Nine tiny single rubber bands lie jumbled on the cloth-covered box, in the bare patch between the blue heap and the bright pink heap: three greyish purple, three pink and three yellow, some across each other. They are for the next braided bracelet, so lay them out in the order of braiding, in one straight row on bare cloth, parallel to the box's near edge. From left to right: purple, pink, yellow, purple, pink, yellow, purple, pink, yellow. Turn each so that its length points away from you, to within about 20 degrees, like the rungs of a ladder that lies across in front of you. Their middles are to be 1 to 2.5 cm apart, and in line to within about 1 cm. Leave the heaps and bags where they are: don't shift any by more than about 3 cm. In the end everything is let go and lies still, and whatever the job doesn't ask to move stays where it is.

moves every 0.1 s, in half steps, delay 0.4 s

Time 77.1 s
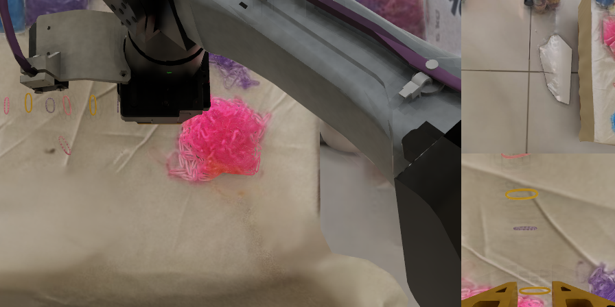C573 R513694312499600500496500600016 L414624302499587548600501500093

R506528494495498496500
R509534492494498494500
R509534492494498494500
R508530494494498494500
R508528494494498494500
R508518496498498495514
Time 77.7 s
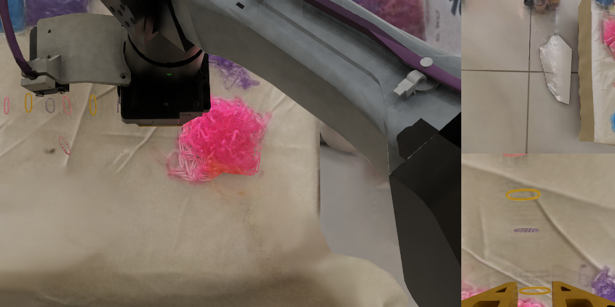C573 R513696311500600499496501600016 L414624302499587548600501500093

R507516498498498495505
R500474506507498504500
R493434514515498512500
R484408505513516511500
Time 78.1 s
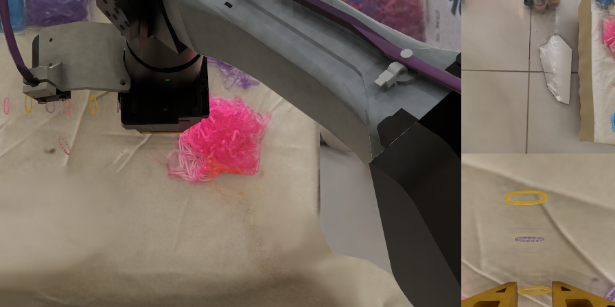C573 R514698311501600497496503600018 L414624302499587548600501500093

R474384495514536509500
R453416477508578503495
R440460460499614496495
R436486446494640494500
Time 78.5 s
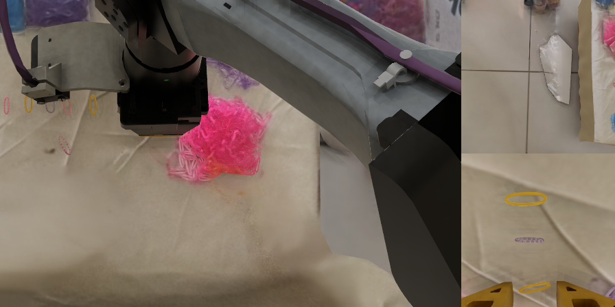C573 R514698311501600498496502600021 L414624302499587548600501500093

R438500447492656493500
R455506457492638493500
R469502468494618494500
R488516485498580495500
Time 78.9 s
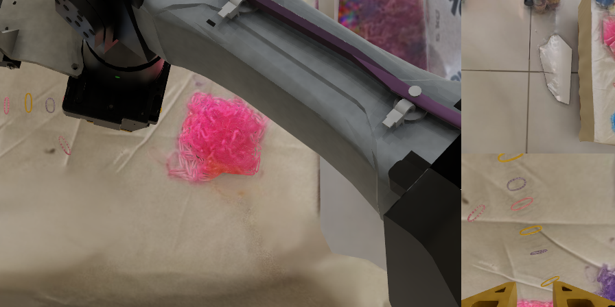C573 R503688308497600503528498596017 L414624302499587548600501500093

R498536495499550497500
R504532499499528497500
R504526501501516498500
R501514504500510500500
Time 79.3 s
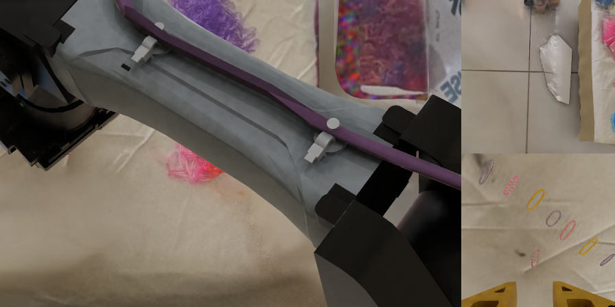C573 R494690301500600501577500564017 L414624302499587548600501500093

R501508504502506501500
R502508505
R503506503
R505506504
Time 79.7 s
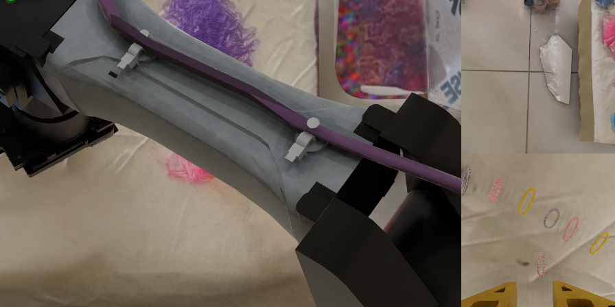C573 R494693301501600500586499552017 L414624302499587548600501500093

R505506504
R505506504
R506506502
R506506502
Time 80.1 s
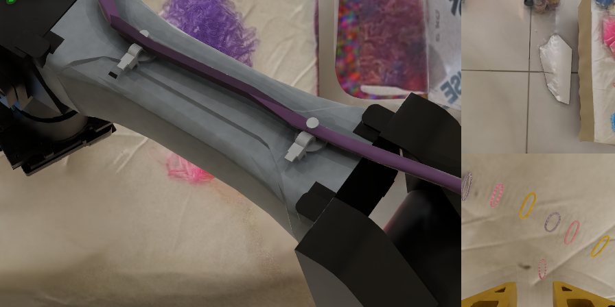C573 R493694301500600500586499551017 L414624302499587548600501500093

R506506502
R503504503
R503504503
R505504504
R509518505499504497500
R513532506496504494500
R512538502496504494500
R513538500494504492500
R512532502496504494500
R512526502496504494500
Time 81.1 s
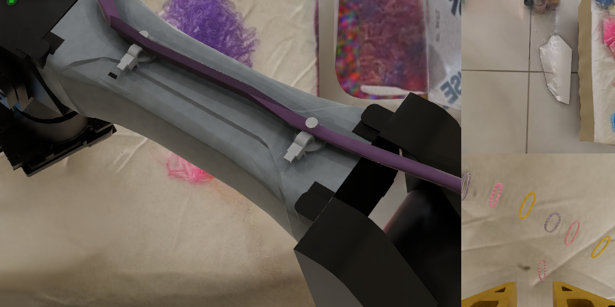C573 R494694301501600500586499551017 L414624302499587548600501500093

R512530502496504494500
R515536501494504492500
R515536501494504492495
R515536501494504492495
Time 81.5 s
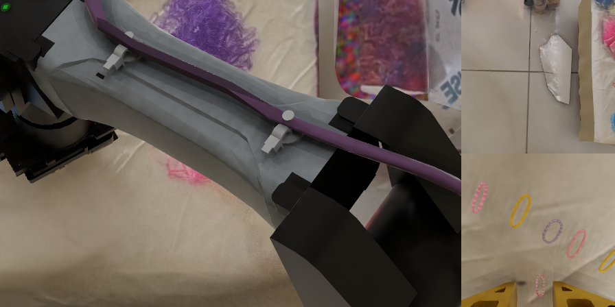C573 R494698300503600498586498551017 L414624302499587548600501500093

R515536501494504492494
R518536502497504490495
R518536504497504490495
R518536502497504490495
R518536502497504490500
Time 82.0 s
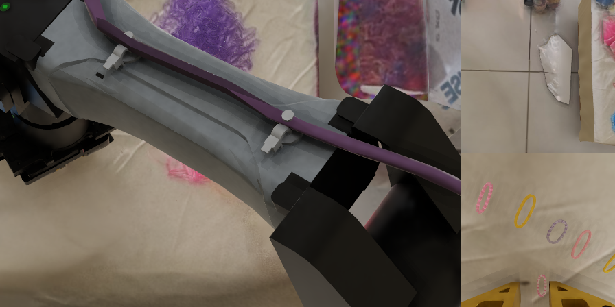C573 R494698300503600497586499551011 L414624302499587548600501500093

R518536502497504490500
R518536502497504490500
R518536502497504490500
R518532502497504490506
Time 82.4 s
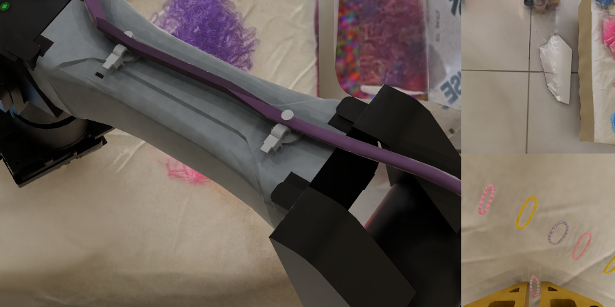C573 R494698300502600497586499551003 L414624302499587548600501500093

R518530504497504490500
R516526503498504493500
R516524503498504493500
R507478511506504502500
R498432518513504513500
R530418525510520508500
R562404534508536503500
R578408556511558506500
R582422568512574508500
R574444555510570508500
R559458544509562505500
R526490517508536503500
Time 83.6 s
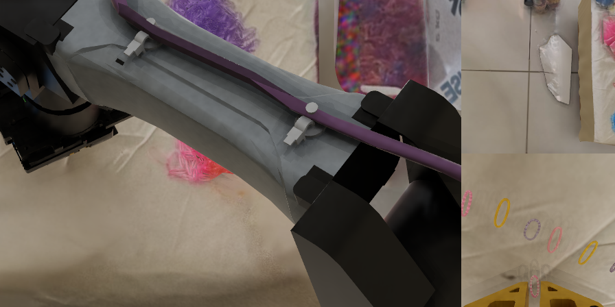C573 R497695303501600498590500543003 L414624302499587548600501500093

R500516500504518499500
R492508497506506502500
R489498501506504502500
R492494504506502502500
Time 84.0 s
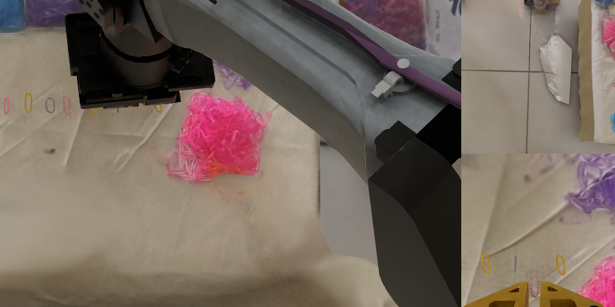C573 R509693311502600498599498511003 L414624302499587548600501500093

R497492503
R499492504
R499492502
R499492502
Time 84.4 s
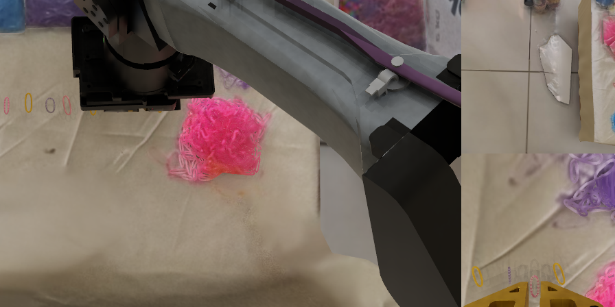C573 R509695311502600498600498507003 L414624302499587548600501500093

R499492502
R499492502
R499492502
R500492500
R499492502
R499492502
R502504501500500500500
R503516499498500499500
R503522497497500497500
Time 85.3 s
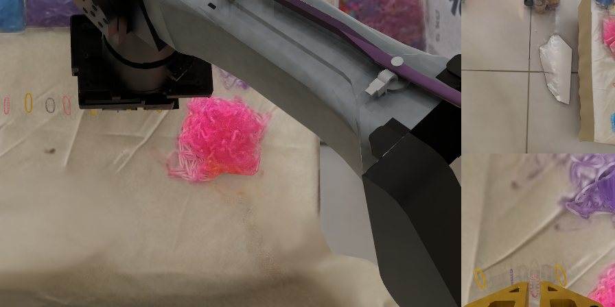C573 R509696311502600499600499506003 L414624302499587548600501500093

R506526496495500496500
R506524496495500496500
R506522496495500496500
R506526494496500494500
R509532492494500494500
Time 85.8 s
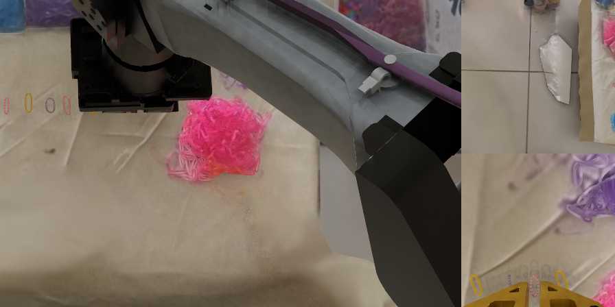C573 R509698311502600498600498506003 L414624302499587548600501500093

R509530492494500494514
R508528494494500494507
R497478503504500506500
R483430511513500517500
R481412506513500517500
R478396501512500515500
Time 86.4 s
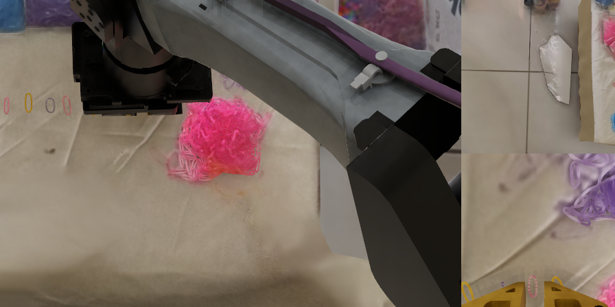C573 R510698311504600498600496506009 L414624302499587548600501500093

R470380490508500513540
R464374477505500510540
R464388462499500502540
R470408452493502496540
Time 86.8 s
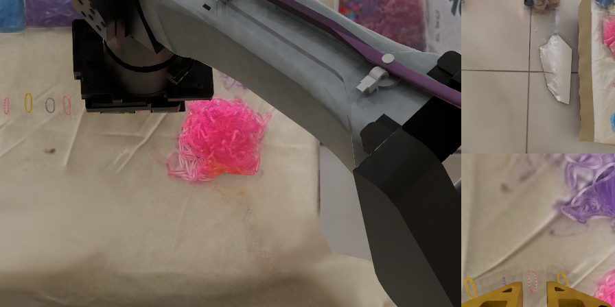C573 R510696311503600499600497506010 L414624302499587548600501500093

R475408449493502496535
R483412452492504493515
R495434458491504490500
R503452465491504490500
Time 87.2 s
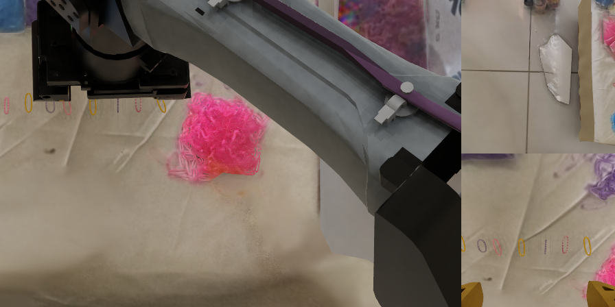C573 R502684310499600503600500507067 L414624302499587548600501500093

R511486474491504490500
R510506484492504493500
R508508490495502496500
R507504492495502496500
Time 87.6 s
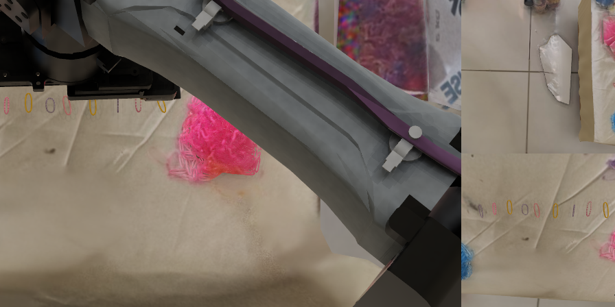C573 R496672305498600504600502508092 L414624302499587548600501500093

R507500492
R504498493
R504498493
R504498493
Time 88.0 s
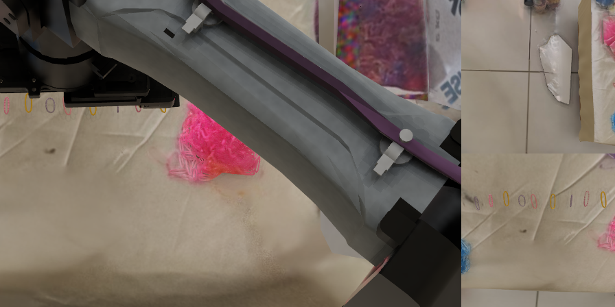C573 R496672304500600502600500506092 L414624302499587548600501500093

R504498493
R504496493
R504496493
R504496493
R502496494
R502496494
R502496494
R502496494
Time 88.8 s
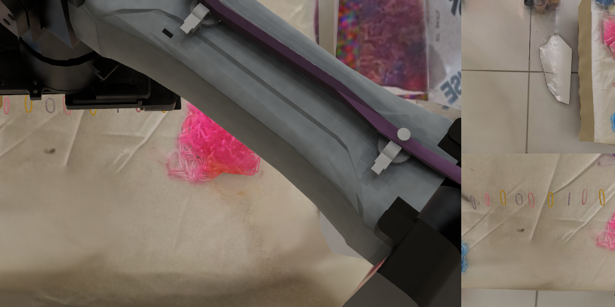C573 R497672304501600501600499506092 L414624302499587548600501500093

R502496494
R502496494
R501496496
R501496498
R499496497
R498496499
R498496499
R498496499
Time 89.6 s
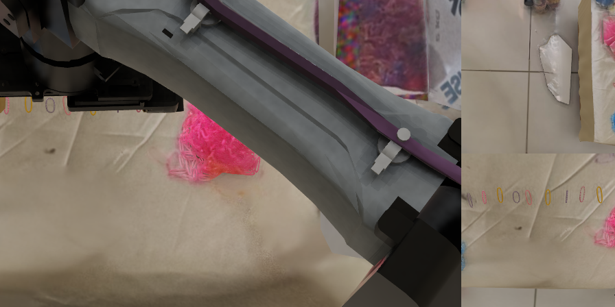C573 R497672303502600500600498506092 L414624302499587548600501500093

R498496499
R498496499
R498496499
R498496499
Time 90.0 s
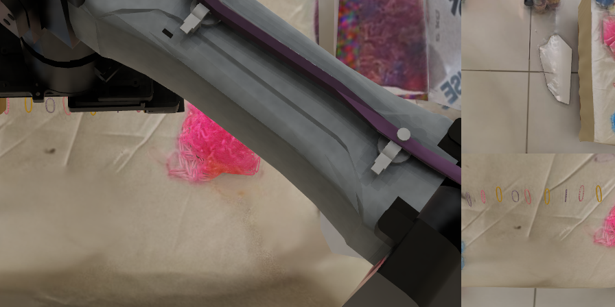C573 R497672303502600500600498506092 L414624302499587548600501500093

R497496501
R497496501
R497496501
hold
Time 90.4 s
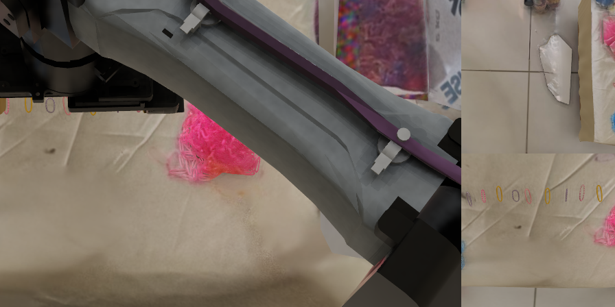C573 R497672303502600500600498506092 L414624302499587548600501500093

hold
hold
hold
hold
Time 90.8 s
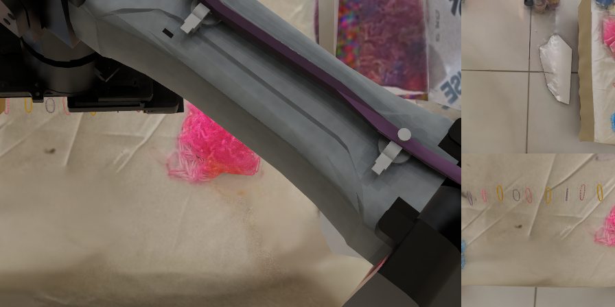C573 R497672303502600500600498506092 L414624302499587548600501500093

done
